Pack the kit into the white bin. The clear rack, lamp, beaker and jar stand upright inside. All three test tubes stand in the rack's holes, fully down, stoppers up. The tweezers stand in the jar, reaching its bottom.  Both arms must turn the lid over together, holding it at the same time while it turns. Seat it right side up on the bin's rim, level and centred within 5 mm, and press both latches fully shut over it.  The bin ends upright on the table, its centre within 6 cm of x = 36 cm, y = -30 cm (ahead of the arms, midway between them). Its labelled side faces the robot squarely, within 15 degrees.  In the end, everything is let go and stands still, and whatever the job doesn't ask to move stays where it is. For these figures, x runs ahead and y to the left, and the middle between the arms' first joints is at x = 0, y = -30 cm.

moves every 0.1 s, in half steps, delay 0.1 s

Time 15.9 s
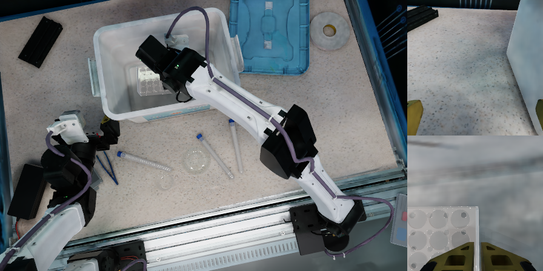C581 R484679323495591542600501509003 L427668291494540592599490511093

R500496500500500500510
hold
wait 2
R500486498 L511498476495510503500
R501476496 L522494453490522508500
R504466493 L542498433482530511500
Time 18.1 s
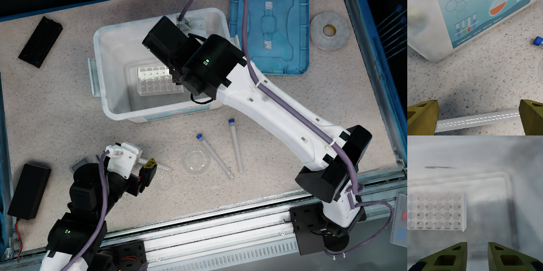C581 R496648315493588546599503510014 L463668263534569564589498455060

R565432501509498504500 L539468479496516507500
R563428501511498506500 L541470478496518507500
R567436499513496507500 L550468475496520507500
R582446498511498504500 L567460471496526507500
R592444500513498507500 L565462470494528507500
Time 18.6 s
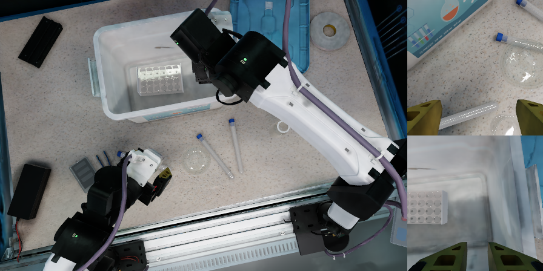C581 R509639313493587549600502510014 L475663257542571556580500440060

R589440502516496509500 L557474473491526506500
R586448499514494509500 L549484471486526507500
R583460494514494509500 L540486482490526508500
R581470492513492509500 L534480493494526507500
R584480487511492508500 L531478500498526508500
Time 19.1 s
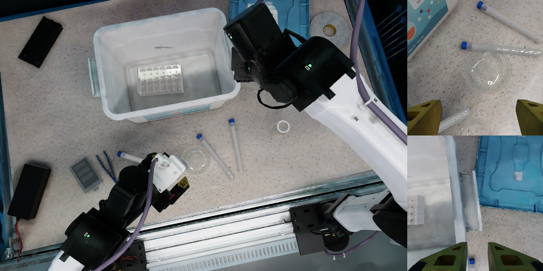C581 R526633313493584554600503508014 L484660254547575546571500429060

R555480493509490508500 L525480499499522504500
R551482490509490508500 L518484493500516502500
R554490486509488508500 L510488490498510500500
R574498478507490506500 L508490491498508500500
R557490483507492506500 L510488492498508500500
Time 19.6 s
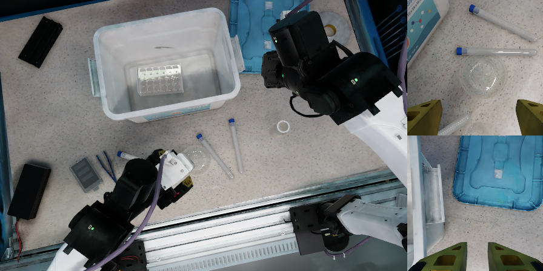C581 R541634310493583555600503508014 L486659255548577543565502424060

R554482484509490508500 L510488492498508500500
R557486483509488508500 L509488496
R574494478507488507500 L505494497
R578490477511488508500
R574486478514486509500
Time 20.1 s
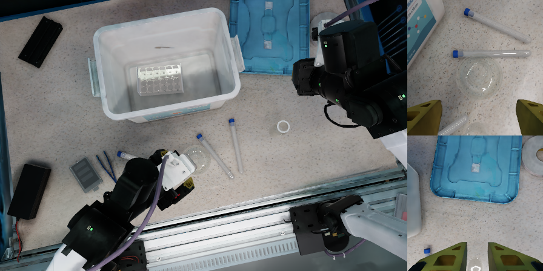C581 R556633307494582556600503507014 L488657254549577541563501422060

R566486479514484509500
R563486482517484508500
R562488484517484506500
R560492484520486504500
R539490490518484504500
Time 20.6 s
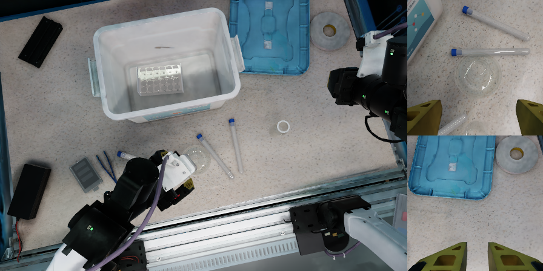C581 R575633303494580560600504505014 L488657254549577540563501422060

R528492493516486501500
R521492496514488501500
R526496495515492499500
R522494494513494498500
R517492495515494499500
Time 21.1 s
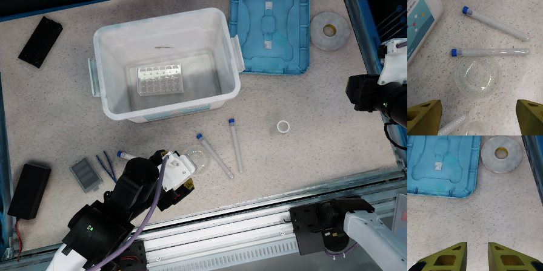C581 R584634301496578562600502505014 L488657254549577540563501422060

R513492498514494501500
R511494498512494500500
R509492498512494500500
R508492500512492500500
R511492498512494500500
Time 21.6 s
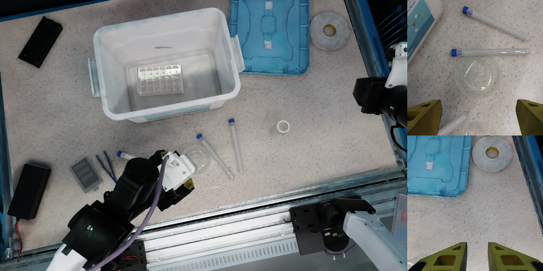C581 R588634300498578563600500503014 L488657254549577540563501422060

R504492499512492502500
R498490500514492503500
R492490500514492503500
R491490502512492502500
R491490502512492502500
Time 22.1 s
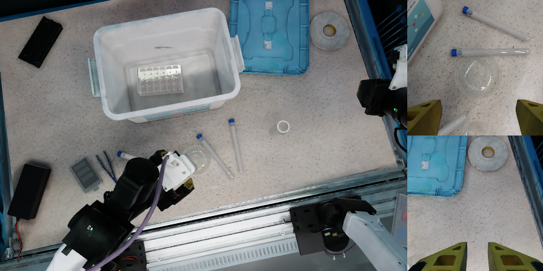C581 R590634299499577563600499503014 L488657254549577540563501422060

R491490502512492502500
R493490503509494504500
R495492503507496504500
R497496504
hold
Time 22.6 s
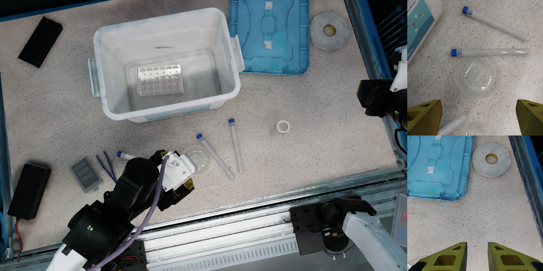C581 R589633300496574567600500506014 L488657254549577540563501422060

hold
hold
hold
L516522513
L532544525
L532544525
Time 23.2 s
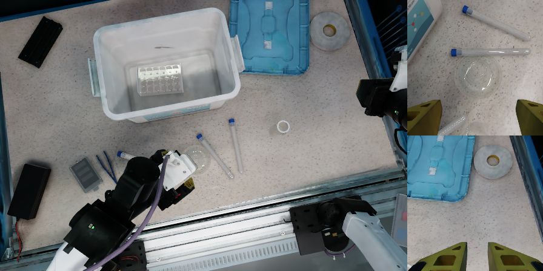C581 R588633300495574567600501506014 L488659255549578539562500422060

L531542527505498497500
L527540530507496495500
L525546526505494497500
L520548520502494498500
L513534515504494499500
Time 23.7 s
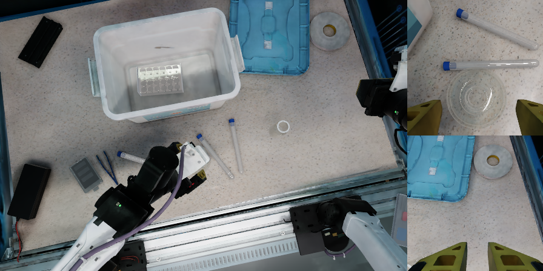C581 R588633300495574567600501506014 L495667259550577538561500421060

L508526512504496499500
L501522504
L496520499
L493520494
L491520494
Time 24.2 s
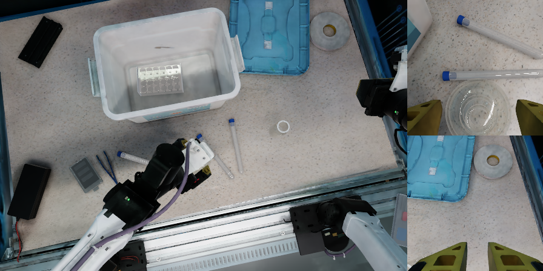C581 R588633300495574567600501506014 L498668262552576540561500421060

L491522492500496502494
L491522492497496504494
L493518494497496504488
L496508499500496502488
L498504500500498500488
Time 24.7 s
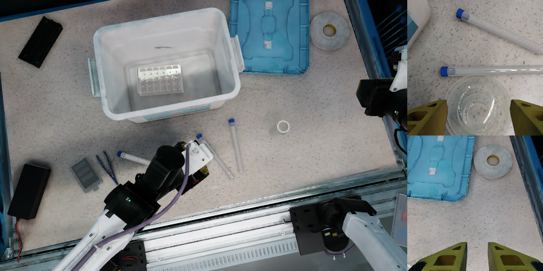C581 R588633300495574567600501506014 L497670261550576540562501422045

L498504500500500500488
L500500500500500500488
L500500500500500500488
L500500500500500500488
L500500500500500500488
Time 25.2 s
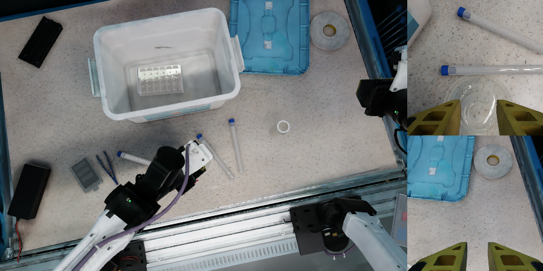C581 R588633300495574567600501506014 L497671261550576541563501422022

L500500500500500500488
L500500500500500500494
L500500500500500500494
L500494500500500500494
L500488500500500500504
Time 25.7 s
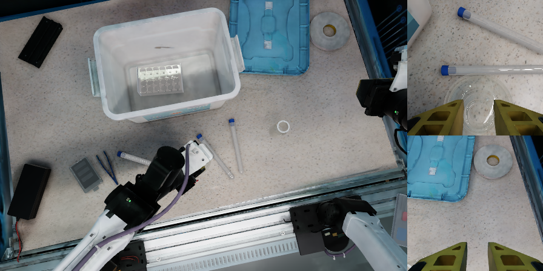C581 R588633300495574567600501506014 L497671261550577541563501422022

L498480498
L498472498
L494466491495500503500
L487462483491500506500
L495436493498500502500
L505414507505500495500
L510420512509500494500
L506438509507500493500
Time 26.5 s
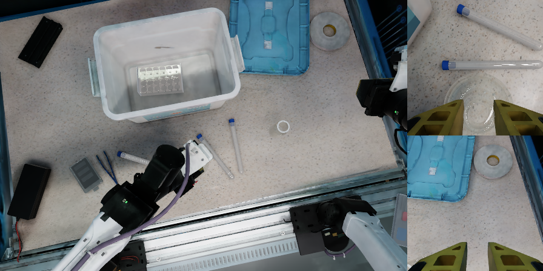C581 R588633300495574567600501506014 L496666260548579538563500422022

L502458502
L500468498
L502464502
L504462503505500495500
L503464505505500495500
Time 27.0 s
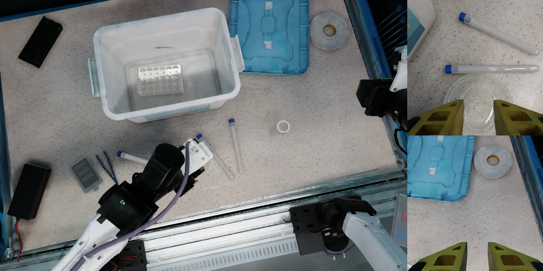C581 R588633300495574567600501506014 L496663261548578539563500422022

L503474505505500497500
L502490502
hold
L498504498
hold
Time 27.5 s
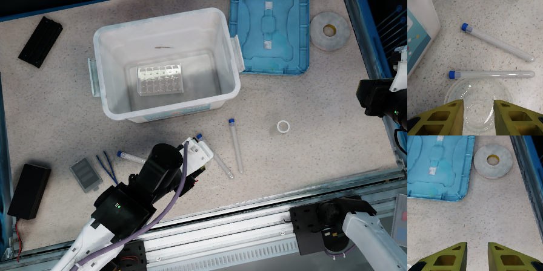C581 R588633300495574567600501506014 L497659261550577541563501422022

hold
hold
L503458515
L505414527
L501386535496502501500
L492392529487504505500
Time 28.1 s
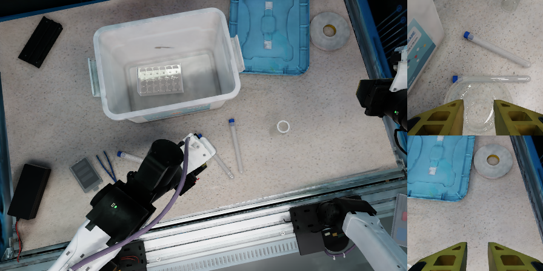C581 R588633300495574567600501506014 L498650264551575542563501422022

L487424526475506511500
L489450522467510514500
L497462546473512511500
L501464567483512505500
L501484576489512502500
